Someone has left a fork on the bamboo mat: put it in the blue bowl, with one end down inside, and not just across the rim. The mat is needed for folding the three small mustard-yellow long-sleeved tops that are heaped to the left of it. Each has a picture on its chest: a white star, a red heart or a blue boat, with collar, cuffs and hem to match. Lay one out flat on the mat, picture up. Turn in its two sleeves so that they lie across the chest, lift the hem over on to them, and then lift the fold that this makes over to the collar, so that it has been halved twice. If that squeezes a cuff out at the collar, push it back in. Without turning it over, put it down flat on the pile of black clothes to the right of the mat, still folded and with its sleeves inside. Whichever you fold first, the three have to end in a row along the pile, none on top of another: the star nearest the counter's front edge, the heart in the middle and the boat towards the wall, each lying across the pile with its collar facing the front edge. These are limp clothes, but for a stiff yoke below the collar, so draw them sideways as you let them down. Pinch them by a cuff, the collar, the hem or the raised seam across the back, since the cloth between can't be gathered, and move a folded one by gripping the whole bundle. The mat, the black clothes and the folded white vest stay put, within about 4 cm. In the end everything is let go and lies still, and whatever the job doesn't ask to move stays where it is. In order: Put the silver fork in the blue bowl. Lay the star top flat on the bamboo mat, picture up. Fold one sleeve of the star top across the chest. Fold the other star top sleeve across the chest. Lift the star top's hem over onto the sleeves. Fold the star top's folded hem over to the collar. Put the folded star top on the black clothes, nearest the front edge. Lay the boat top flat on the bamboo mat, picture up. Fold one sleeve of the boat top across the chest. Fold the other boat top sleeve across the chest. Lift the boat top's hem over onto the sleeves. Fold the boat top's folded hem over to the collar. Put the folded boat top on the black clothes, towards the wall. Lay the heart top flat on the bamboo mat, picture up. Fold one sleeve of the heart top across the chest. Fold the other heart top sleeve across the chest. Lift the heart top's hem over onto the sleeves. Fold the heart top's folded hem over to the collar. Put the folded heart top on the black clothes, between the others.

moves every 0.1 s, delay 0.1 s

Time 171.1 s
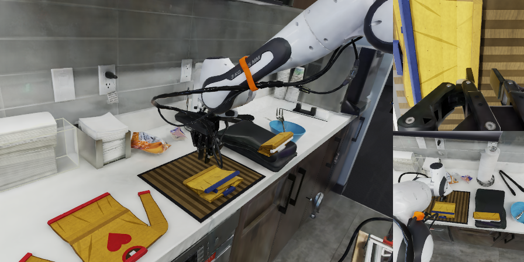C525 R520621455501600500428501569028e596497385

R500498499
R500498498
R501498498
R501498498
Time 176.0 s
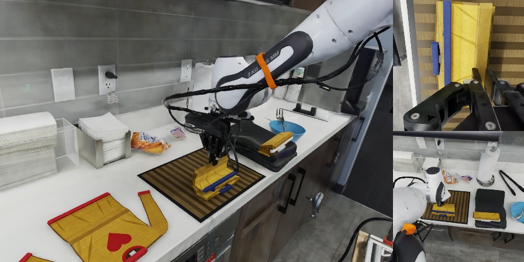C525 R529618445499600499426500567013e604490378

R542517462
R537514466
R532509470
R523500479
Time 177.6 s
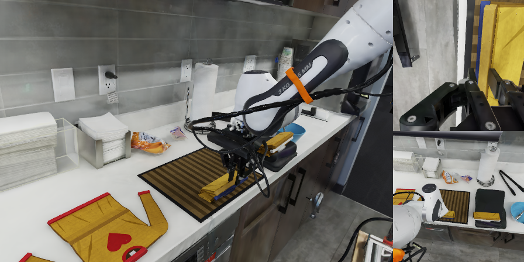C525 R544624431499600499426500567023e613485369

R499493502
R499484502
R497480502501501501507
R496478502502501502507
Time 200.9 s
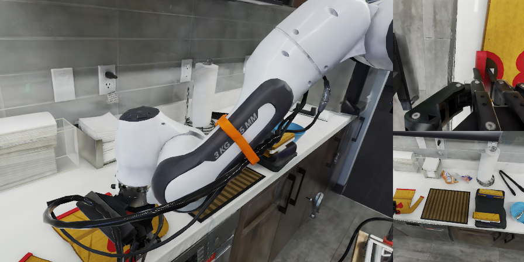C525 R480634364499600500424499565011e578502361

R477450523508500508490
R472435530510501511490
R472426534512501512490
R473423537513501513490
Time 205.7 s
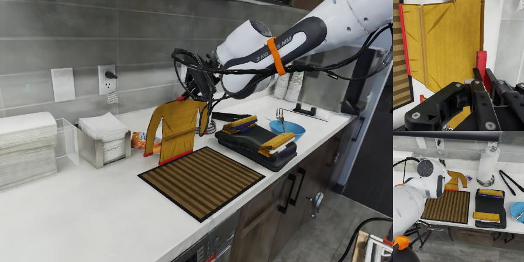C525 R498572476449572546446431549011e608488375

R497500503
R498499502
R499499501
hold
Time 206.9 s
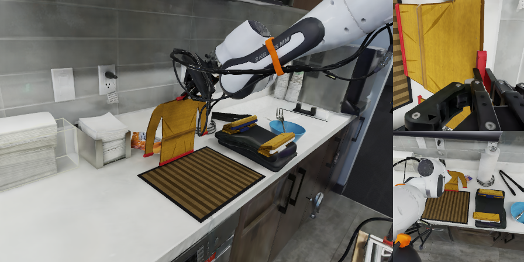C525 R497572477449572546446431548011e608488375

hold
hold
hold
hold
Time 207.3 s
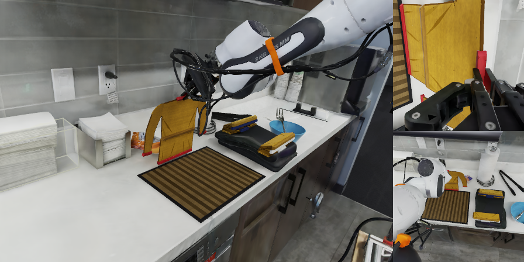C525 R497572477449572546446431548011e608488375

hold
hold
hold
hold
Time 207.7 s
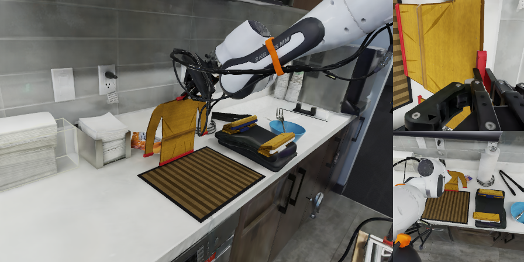C525 R497572477449572546446431548011e608488375

hold
hold
hold
hold
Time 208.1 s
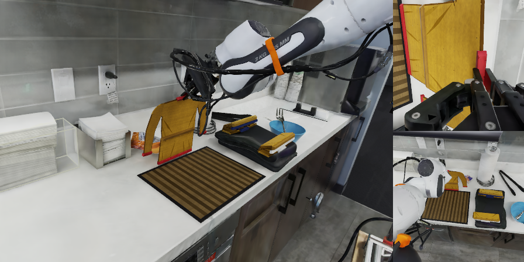C525 R497572477449572546446431548011e608488375

hold
hold
hold
hold
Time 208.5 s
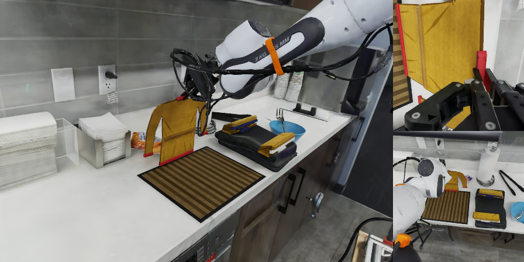C525 R497572477449572546446431548011e608488375

hold
hold
hold
hold
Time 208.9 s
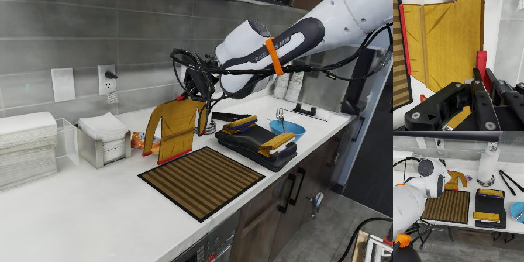C525 R497572477449572546446431549011e608488375

hold
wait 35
R503507497499500499490
R506515494498500498490
R515522486495500495490
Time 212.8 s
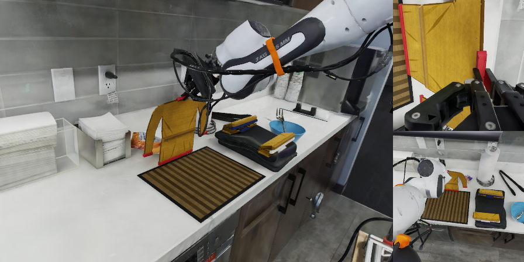C525 R497572476449573546446431549011e608488375

R522525479493500492490
R529529473490500490490
R534532467489500488490
R536535465488500487490
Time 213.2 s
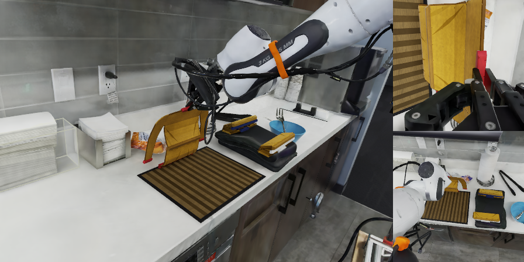C525 R503581471456580541441440554011e609487374

R537538463487500487490
R536540463487500487490
R535542463487500487490
R533543464487499488490
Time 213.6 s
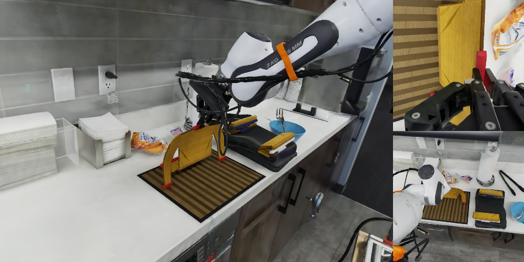C525 R515593462469590530434457561011e612486372

R532544465488499489490
R531544465488499490490
R531545465489499490490
R529544466489499491490
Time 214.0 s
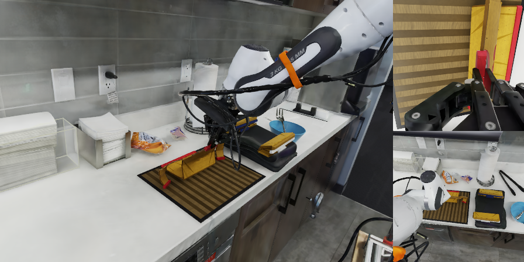C525 R525606452481596519429473565011e612485371

R527543468489499491490
R526541469489499491490
R524539471489499492490
R520538474490499493490
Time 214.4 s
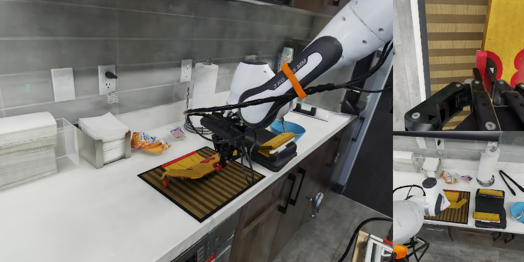C525 R536618443492599510427488567011e612486372

R518538476491499495490
R513536480493499496490
R511533482494499497490
R504524489496499499490
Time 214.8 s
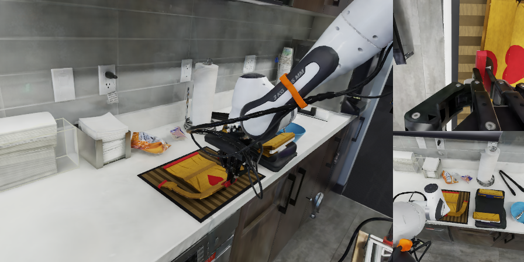C525 R543628436500600502427498568011e610487373

R499515494
R495508498499499502517
R493505500499499503517
R493505500499499503516
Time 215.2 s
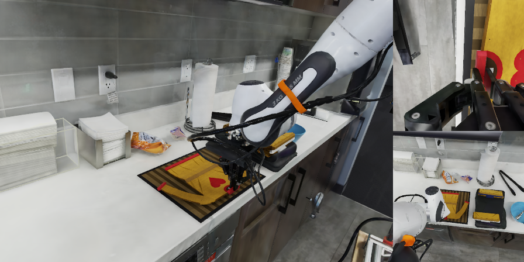C525 R545631434502600500427502568015e608488375

R493505500499499503508
R494505500
R495504499
R497503499
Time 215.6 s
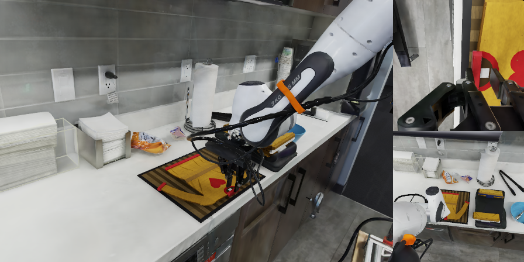C525 R544632434500600500426500568028e608488375

R498501500
hold
hold
hold
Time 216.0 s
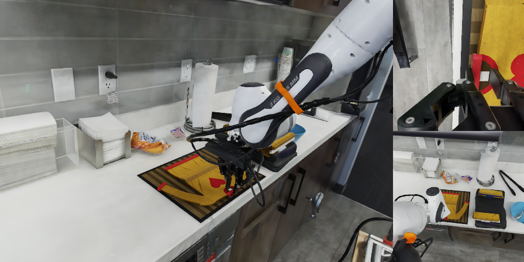C525 R544633433500600499426500567028e607488375

R498489501
R498478501
R489474500500499500500
R482472498500496499500
R463477495499492499500
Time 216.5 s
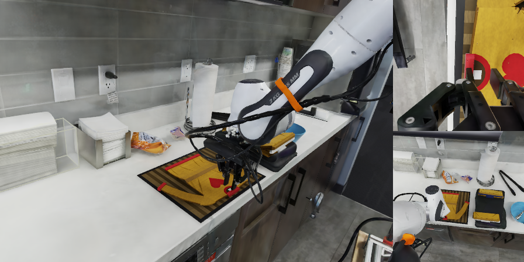C525 R541630434498600500425499566028e608488375

R446484494499489498500
R427491493499485498500
R414498495499483497500
R407503498499481497500
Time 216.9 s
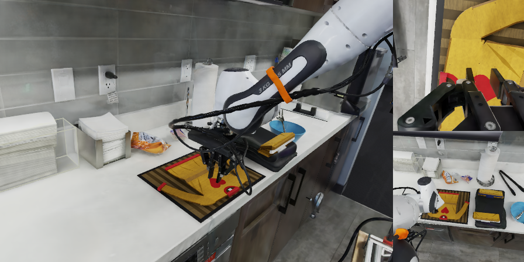C525 R525623431497600500418497557028e604489374

R405506502500480496500
R413506506500482496495
R422506508501484496495
R442505510501488496500
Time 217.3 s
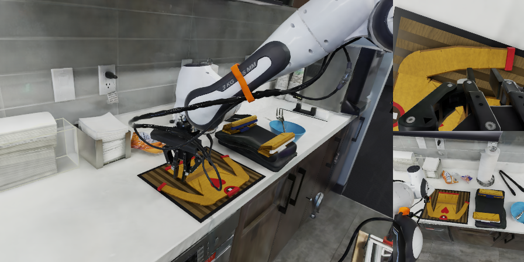C525 R497623428496600498409497541024e591498379

R459504511502491496500
R478503511502494496500
R490501511502497496500
R498499510502498496500
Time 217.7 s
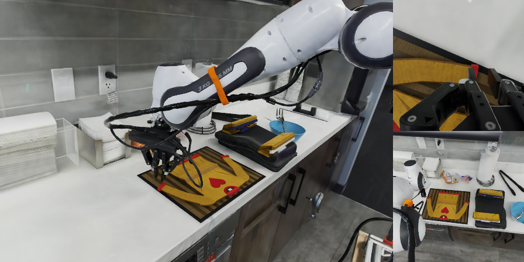C525 R484624428496600497406497533022e583505383

R502498508503499496500
R503497507503499496500
R504498507503499496500
R503498505502500497500
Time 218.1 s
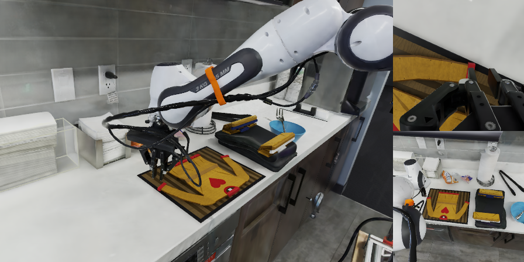C525 R483624429498600498405498531022e582506383

R501500504
R501501502
hold
hold
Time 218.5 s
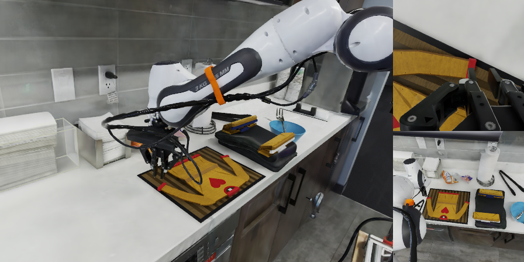C525 R484624430500600499405500530022e582507384

hold
hold
hold
hold
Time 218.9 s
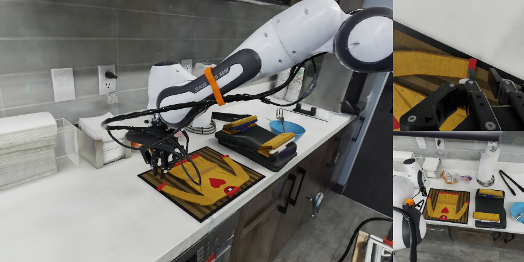C525 R484624430500600499405500531022e582507384

R503506503500504500500
R505513505500508500500
R506519506500510500500
R505523505500510501500
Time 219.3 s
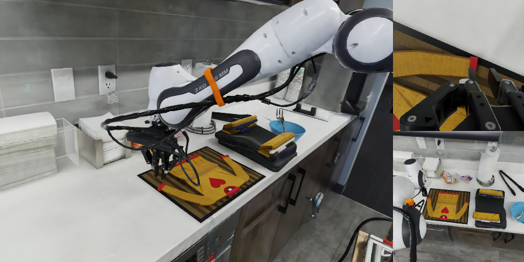C525 R485625431501600500407501536022e581507384

R502523503500507501500
R500521501500504502500
R499519500
R498517499
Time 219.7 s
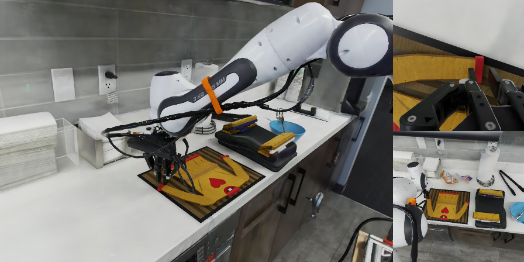C525 R487632433502600499409502542022e580510385

R498512499
R498507499
R498503500
R498503500
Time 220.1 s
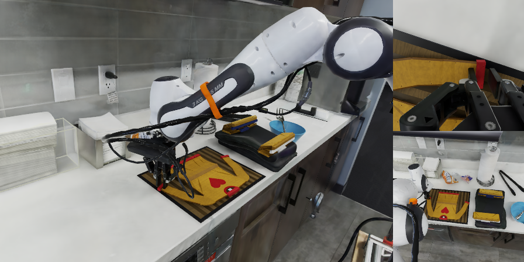C525 R486634433502600499409502542022e579511386

R499503499
R500503499
R501503498500500501478
R501503498500500501478
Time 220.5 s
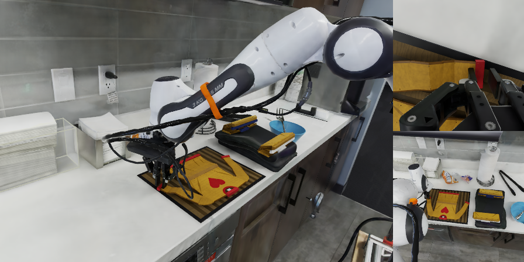C525 R486634433500600500409501542021e579511386

R502503498500500501481
R503504497499500500490
R503504497499500499491
R503504497499500499491
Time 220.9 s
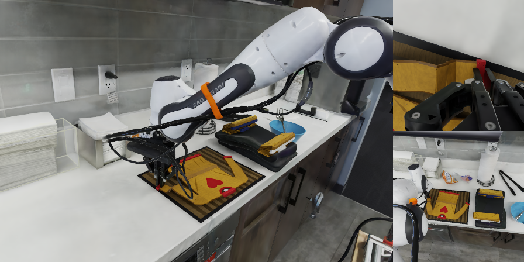C525 R485634433499600500409499542010e579511385

R503504497
R503504497
R503504497
R503504497
R503504497
R503504497
R503504497
R503504497
R503504497
R503504497
R503504497
R503504497
R503504497
R503504497
R503504497
R503504497
R503504497
R508496494499497499491
R512487492499494499490
R521471486499489499491
R528455482499484499490
R537441479499477500491
R544432479499473500491
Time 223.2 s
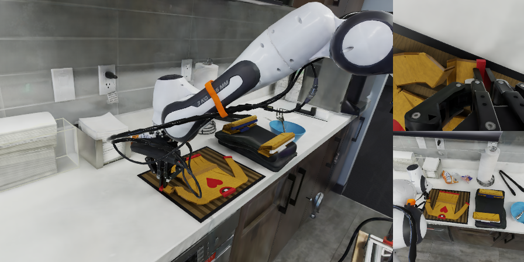C525 R488631430500600500406500534010e582507384

R555433478499468500490
R562438477499464499491
R567446479499461499491
R569453481499460499491
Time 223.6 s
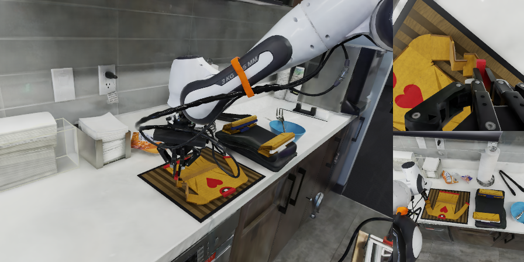C525 R500616426500600500400500505010e595495378

R568464492499459500491
R568474503499459500491
R565486517499458500491
R561496527499458501491
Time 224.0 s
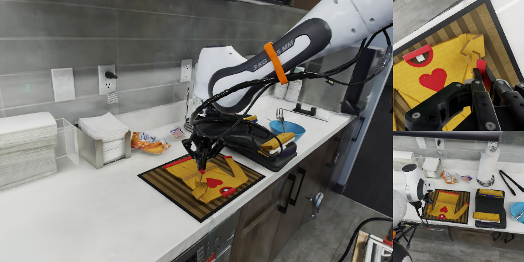C525 R518609425501600500406501466010e607487370

R553508534499462502491
R547516538500467502491
R538526539500474502491
R530532538500479502491
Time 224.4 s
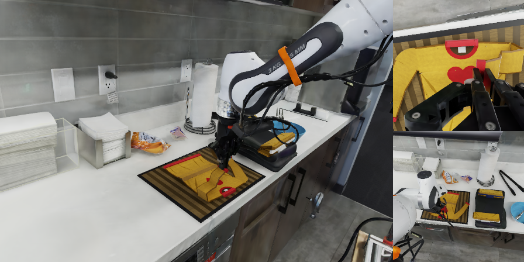C525 R535613435502600499423501436010e612485370

R520536534500485502491
R514538530500488501491
R508533524500492501491
R504528520500494501491
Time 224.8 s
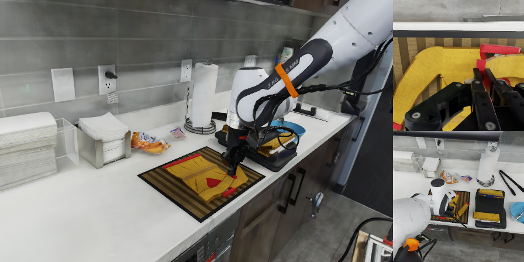C525 R543625443501600499432500427010e610488377

R500515516500495501491
R497504513501496501491
R495495512501496501518
R495494511501496501518
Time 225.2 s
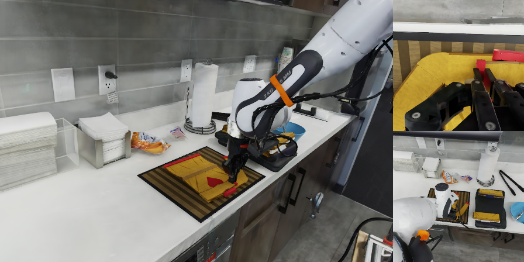C525 R545632445501600498433500426010e607490381

R495495511501496501517
R495494511501497501509
R496495510
R497496507
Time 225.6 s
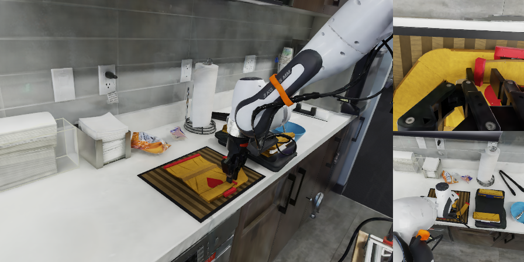C525 R544631446501600499434500424028e607490381

R498498503
hold
R500500498
R501500497
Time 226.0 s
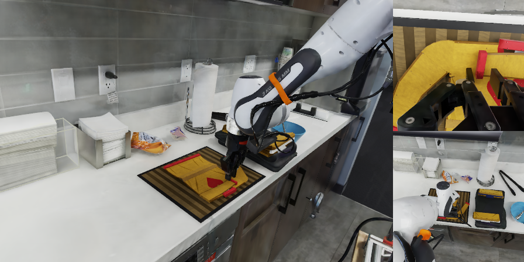C525 R543631448500600500435500424028e607491382

R502500498
R502489499
R502478499
R502470504500497500500
